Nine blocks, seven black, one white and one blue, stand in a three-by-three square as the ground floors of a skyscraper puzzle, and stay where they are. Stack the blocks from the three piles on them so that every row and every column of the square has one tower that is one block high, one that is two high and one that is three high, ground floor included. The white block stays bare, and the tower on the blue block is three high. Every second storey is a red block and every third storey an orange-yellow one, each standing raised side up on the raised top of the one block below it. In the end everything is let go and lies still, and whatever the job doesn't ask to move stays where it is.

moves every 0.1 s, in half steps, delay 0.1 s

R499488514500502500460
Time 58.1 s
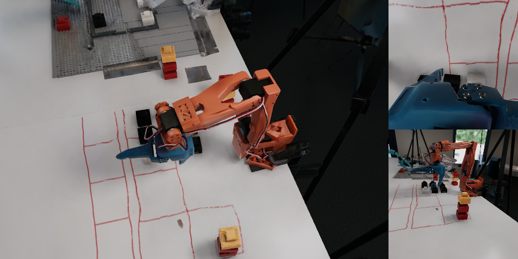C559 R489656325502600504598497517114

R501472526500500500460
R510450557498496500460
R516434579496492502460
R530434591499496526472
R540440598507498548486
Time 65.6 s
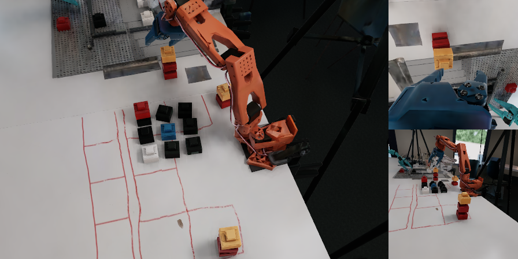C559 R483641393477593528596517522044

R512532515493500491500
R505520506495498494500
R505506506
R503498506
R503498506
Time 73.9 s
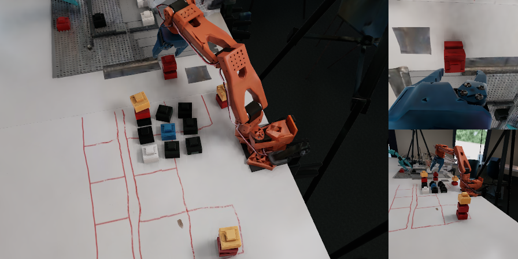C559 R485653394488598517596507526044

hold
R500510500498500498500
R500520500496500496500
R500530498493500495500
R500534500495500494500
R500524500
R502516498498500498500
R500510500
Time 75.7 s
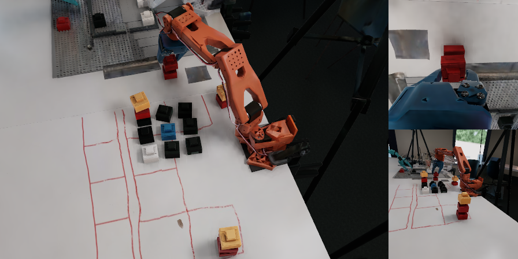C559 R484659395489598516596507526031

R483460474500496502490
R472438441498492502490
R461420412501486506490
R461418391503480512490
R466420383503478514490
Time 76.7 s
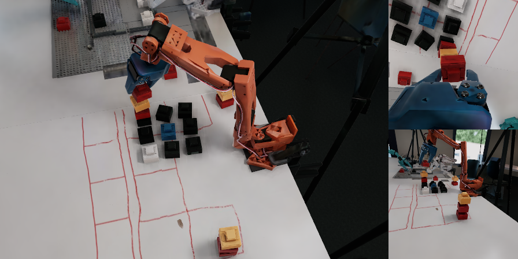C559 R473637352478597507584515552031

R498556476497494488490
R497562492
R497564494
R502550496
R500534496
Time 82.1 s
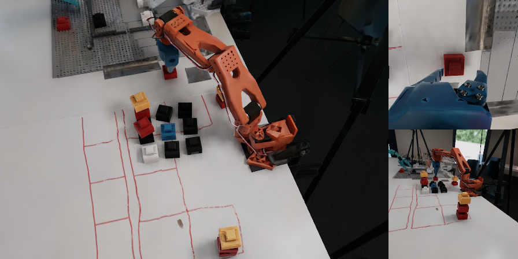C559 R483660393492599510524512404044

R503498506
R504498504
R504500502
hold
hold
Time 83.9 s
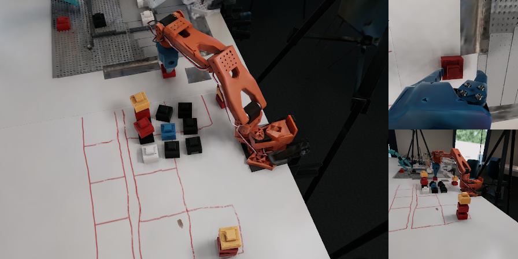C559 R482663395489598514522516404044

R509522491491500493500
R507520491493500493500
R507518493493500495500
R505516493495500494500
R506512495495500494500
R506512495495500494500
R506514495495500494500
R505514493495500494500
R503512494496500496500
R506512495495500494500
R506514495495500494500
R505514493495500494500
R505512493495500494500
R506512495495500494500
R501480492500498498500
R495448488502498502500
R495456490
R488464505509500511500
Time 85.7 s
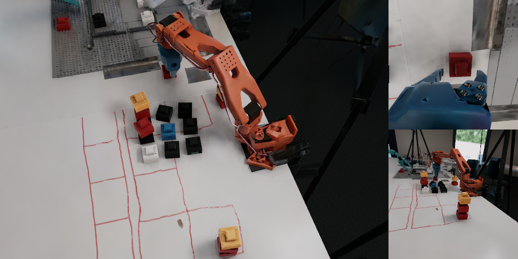C559 R485663393496600507523507403044

R488470505509498509500
R488470505509498511500
R488470505509500511500
R486468505511500511500
R490480503507498507500
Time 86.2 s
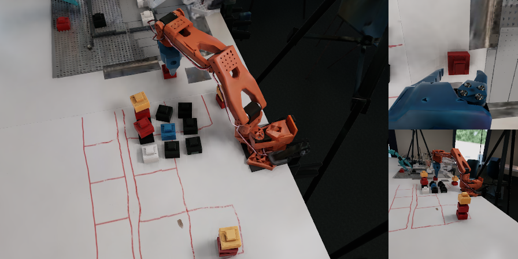C559 R484661393494599509522510403044

R494488503
R496494500
R498496500
hold
hold
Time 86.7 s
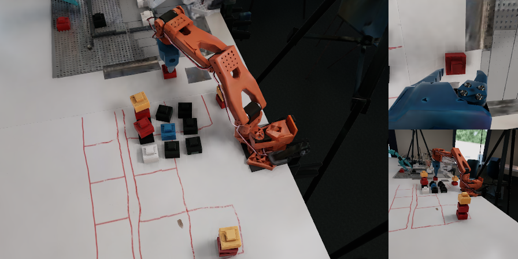C559 R483659393492599511523512403044

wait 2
R502514500498500496500
R502528500495502494500
R504536502496502496500
R507538507498504498500
R507530505
R504522502498498496500
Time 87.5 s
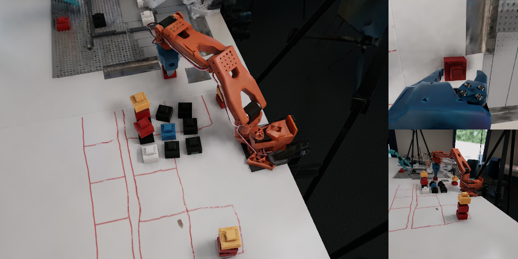C559 R483665394492599511523512403044

R504514500
R504510502
R504508502
R504508500
R504506500
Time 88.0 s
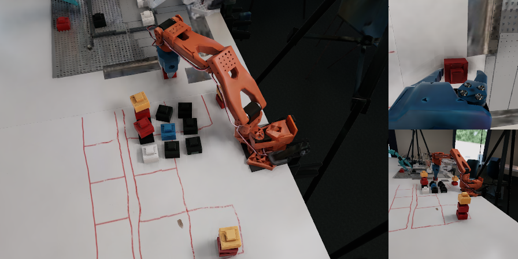C559 R483666394492599510523512403044

R504506502
R502504502
hold
hold
hold
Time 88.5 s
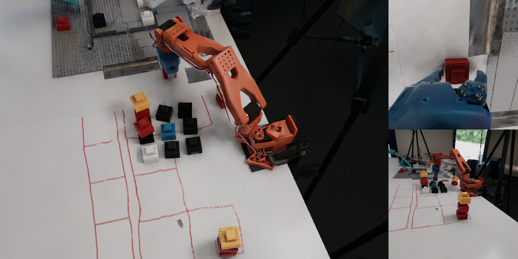C559 R483667394493599509523511403044

R500500502500500500472
R500500500500500500473
R502500500500500500482
R500500500500500500487
R498500500500500500487
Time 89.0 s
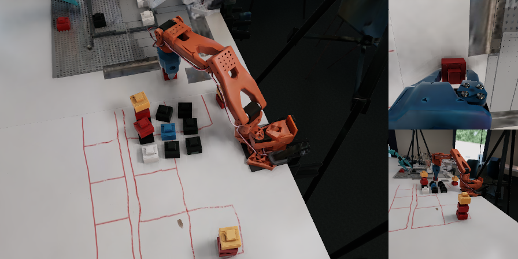C559 R483667394493599509523510403031

R498500500500500500487
R498486480498502498490
R496472460496502496490
R490450427498504500490
R489436395498504502490
R495442376498500504490
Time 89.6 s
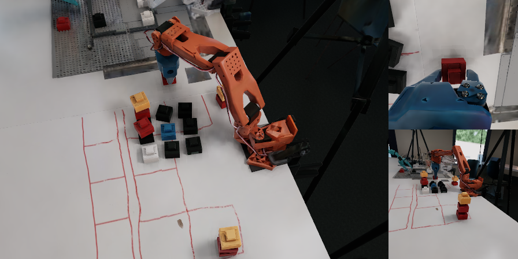C559 R483661384495600507520508402031

R502454369496500502490
R507478379496496502490
R511498392498492504490
R509512429498494504490
R504516459500494504490
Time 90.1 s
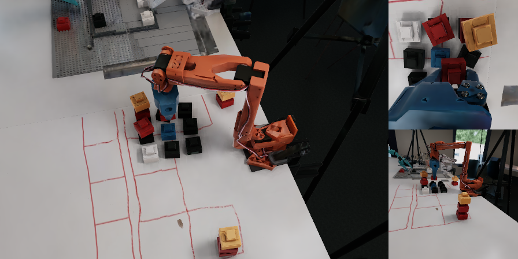C559 R485656353495600504521505402031

R502508482
R499498492
R498496496
R498496496
R498496496
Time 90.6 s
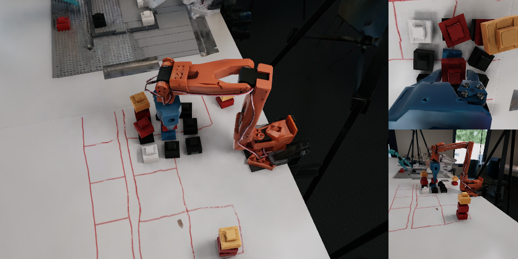C559 R486657351495600504523505403031

R498498496
hold
hold
hold
R500506500500502500490
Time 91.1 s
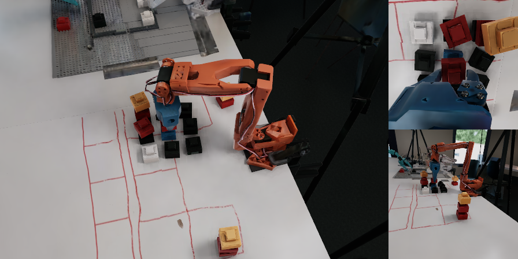C559 R485657350494600504522505403031

R502516500
R502516500
R502512500
R500508500
R500504500
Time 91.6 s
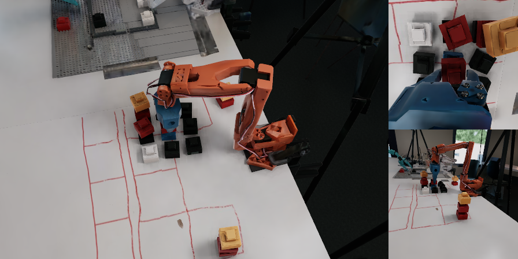C559 R485659351492600504522506402031

hold
hold
hold
hold
hold
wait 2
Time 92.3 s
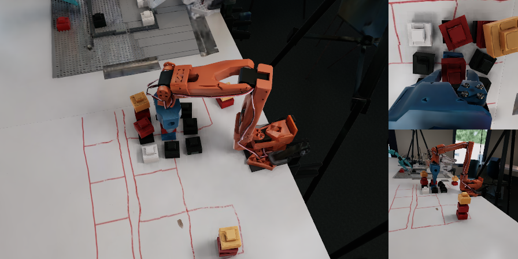C559 R485659350493600504522505402031

hold
R500500500500500498514
R500500500500500498514
R502500500500500498511
hold
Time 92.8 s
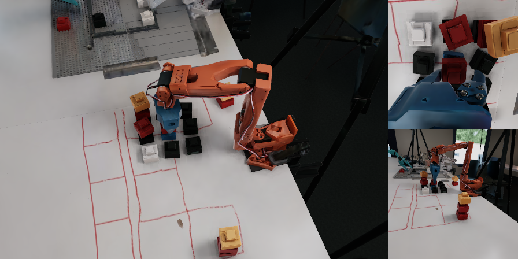C559 R485660350494600504522505402043

hold
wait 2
R500482496500498502500
R499466494500496504500
R501444474500484504500
R504428457500472502500
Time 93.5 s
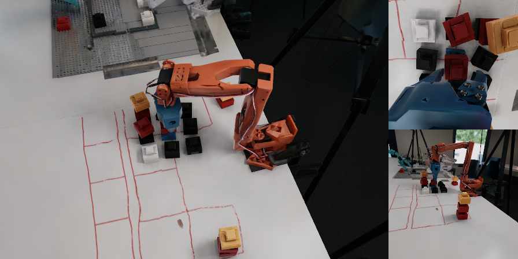C559 R486656349496600503525504403044

R512428422500448504500
R523432395499430506500
R536452382497418512500
R544474377493412515500
R558488377495412509500
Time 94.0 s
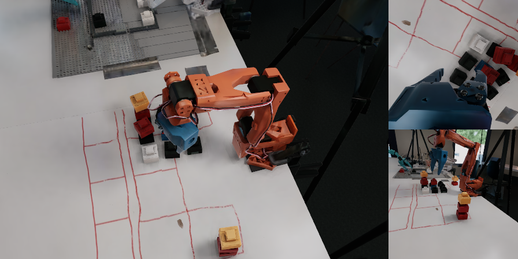C559 R493640321489599497576506436044

R566494381496412504500
R575496388496416502500
R584500395498420502500
R576510418502436500500
R564520439508452497500
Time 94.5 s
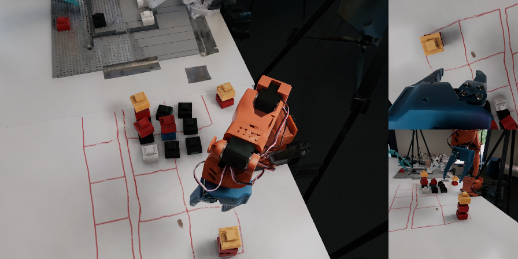C559 R512640294493599489600507501044

R537524466512472497500
R515526486514488497500
R504514496508496497500
R502504498
hold
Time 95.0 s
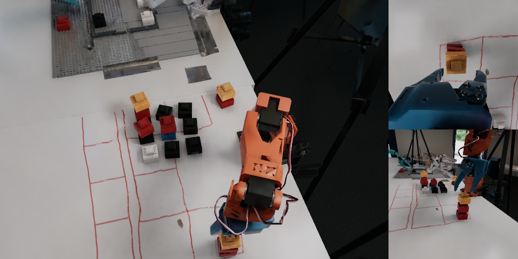C559 R517645289497600496599503513044

hold
R500510500506498499500
R500520500510500497500
R496528502508500497500
R492530503504500500500
R492524503
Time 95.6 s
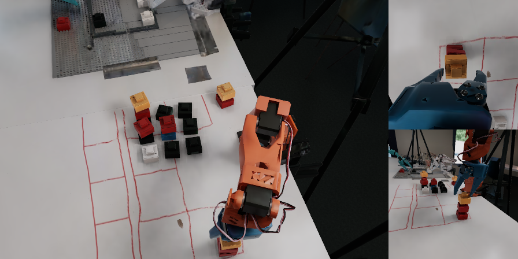C559 R517650289498600500599502514044

R494516501
R496510500
R496504502
R496502502
R496500500
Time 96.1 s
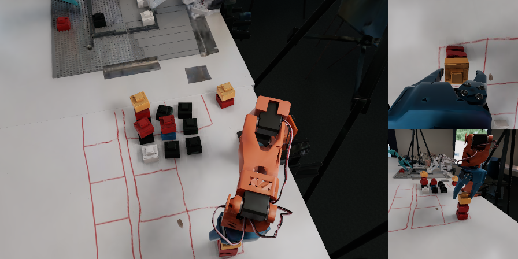C559 R517652289498600501599502514044

R496500500
R496500500
hold
hold
hold
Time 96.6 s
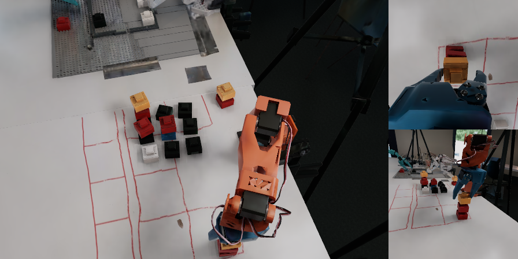C559 R516652289498600500599502514044

hold
R500500500500500500473
R500500500500500500473
R500500500500500500482
R500500500500500500488
R500500500500500500488
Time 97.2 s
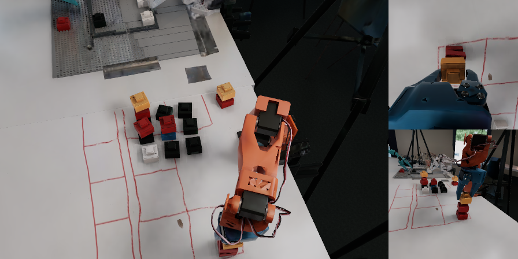C559 R516652289498600500599502514030

R500500500500500500488
R491486509500506500490
R482472518500514500490
R457474549502536500490
R435478573500556500490
R426490596500570500490
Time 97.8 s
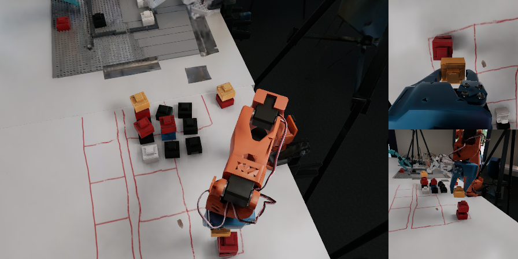C559 R507648298498600501600502492030

R422496605498580502490
R431496612498586502490
R438496617498588502490
R450496622500588502490
R459496625500588500490
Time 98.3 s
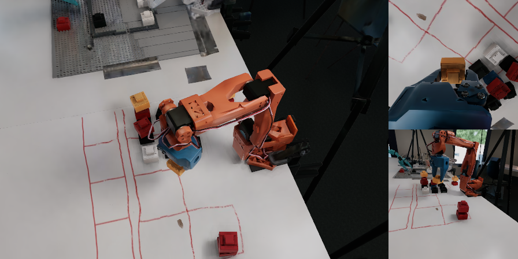C559 R490647328500600503567502426030

R472498614500578500490
R480500603500570498490
R489508568500546498490
R498518538500524498490
R501512514500512498490
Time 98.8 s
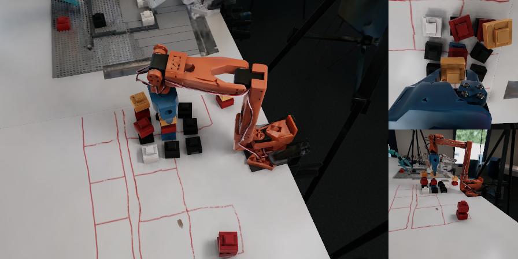C559 R485648350499600503524503403030

R500504504
hold
hold
hold
hold
hold
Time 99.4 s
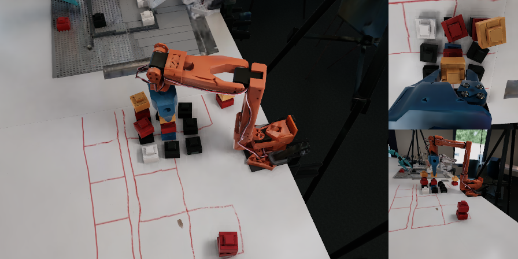C559 R485649351500600502522502402030

hold
hold
R500506498500498502490
R499512494500494502490
R500512496
R500510498
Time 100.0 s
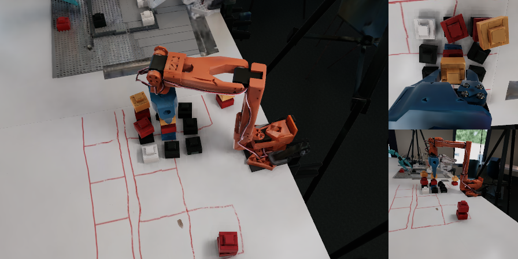C559 R485651351501600502521502402030

R500504498
hold
hold
hold
R500500498500498502515
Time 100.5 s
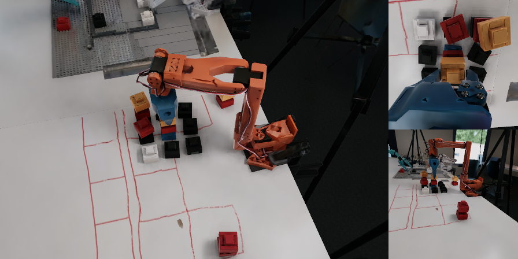C559 R485652351501600502521502402030

R500500498500498500515
R500498498500498500512
hold
hold
hold
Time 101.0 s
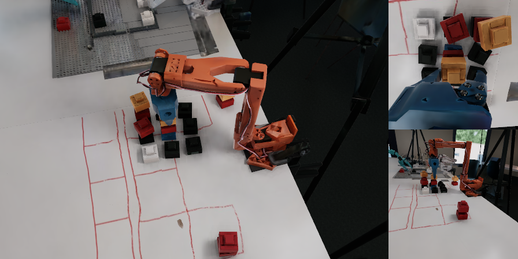C559 R486652350501600502522502402044

hold
R500484496
R501468494
R503454488501494506500
R502446482501490514500
R507456447500472518500
R513472416500454520500
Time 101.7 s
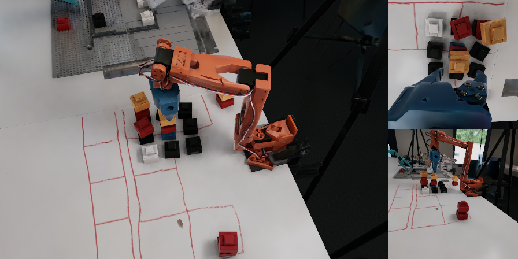C559 R486641344491600503533505406044

R527486393497436512500
R540498379498426502500
R551500374498422500500
R559500375498420500500
R570512382503424494500
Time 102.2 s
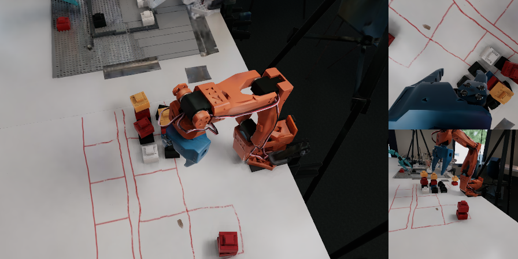C559 R497639314488599493585506447044

R579528389513426489500
R578546403517436488500
R578558416517446492500
R555552450512466495500
R534544476506482497500
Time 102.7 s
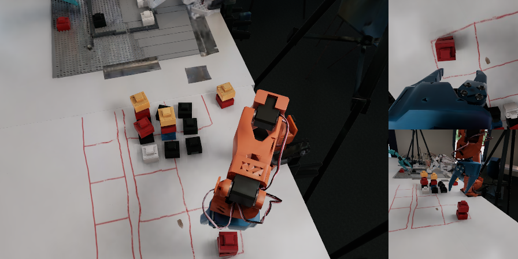C559 R515649290498600499600502498044

R513524493504494500500
R504510500
R500504500
R500504502
R500504502
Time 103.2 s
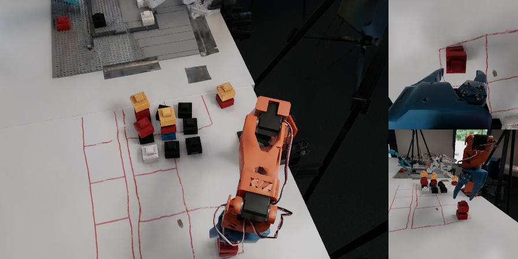C559 R517652289498600500600502502044

hold
hold
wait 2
R500510500
R500520498
R496528500
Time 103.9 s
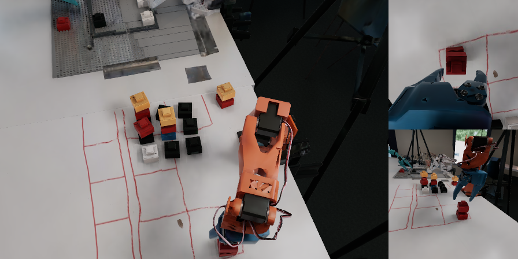C559 R517654289498600500600502501044

R492534503
R492526505
R496518504
R496508500
R496504500
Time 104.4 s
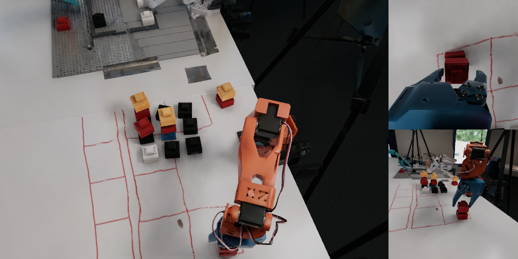C559 R517659289498600501600502501044

R496500500
R496500500
R496500500
R496500500
hold
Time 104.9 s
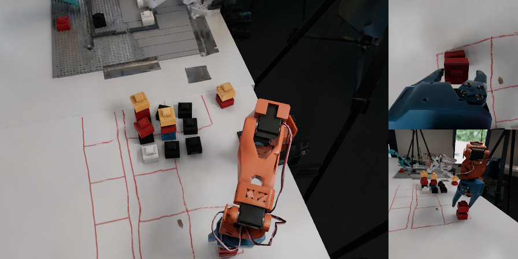C559 R516660289498600501600502501044

hold
hold
R500500500500500500473
R500500500500500500473
R500500500500500500482
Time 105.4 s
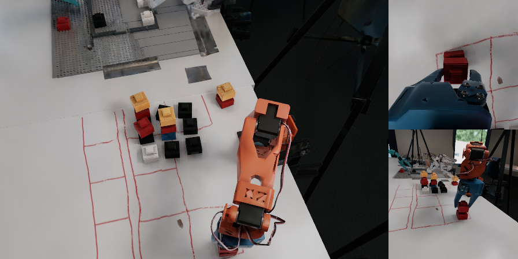C559 R516660289498600501600502501031

R500500500500500500487
R500500500500500500487
R500500500500500500487
R489488511502498500490
R480474522502494500490
R455474553502488500490
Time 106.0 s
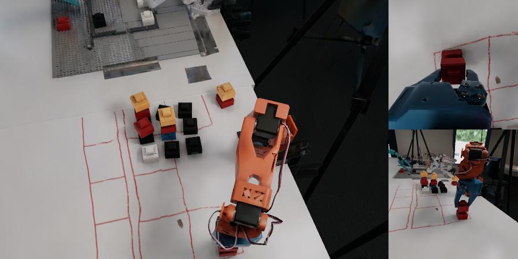C559 R514658291499600502600501504030

R434478577500482500490
R426488598500488500490
R425494608498490502490
R434496617498496504490
R442496621498500504490
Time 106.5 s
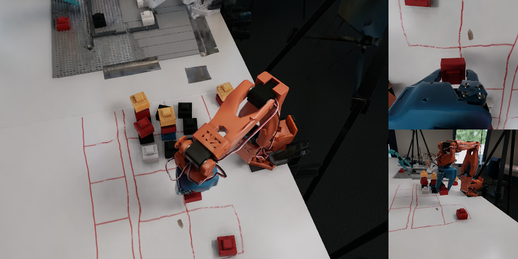C559 R496655317499600503598501519030

R455496611500498504490
R464496602500498504490
R481506570502498500490
R494516541
R502512516
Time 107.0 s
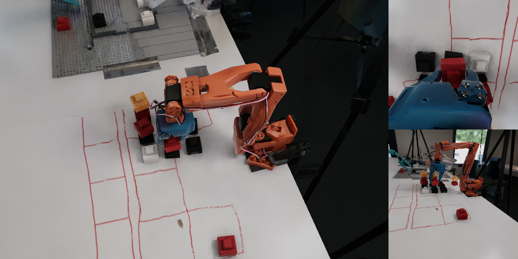C559 R488656339496600503597503523030

R502504504
hold
hold
R500508500
R500516500500500502490
R504516498500498500490
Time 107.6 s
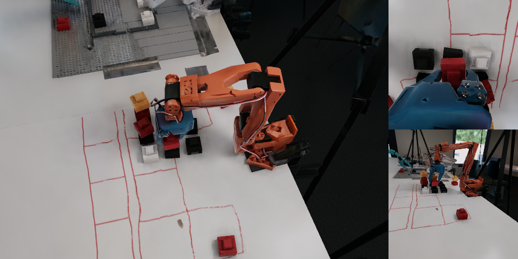C559 R488658339496600503597504523030

R504512496
R502506496
R502504498
hold
hold
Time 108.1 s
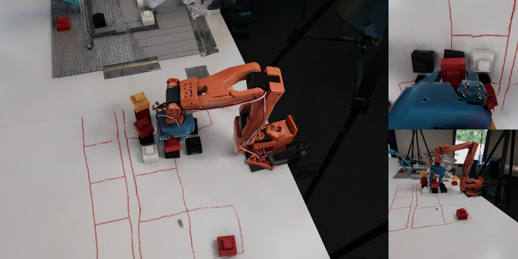C559 R488659339496600503597503523030

R502500498500498500515
R502500498500498500515
R500500498500500500512
hold
hold
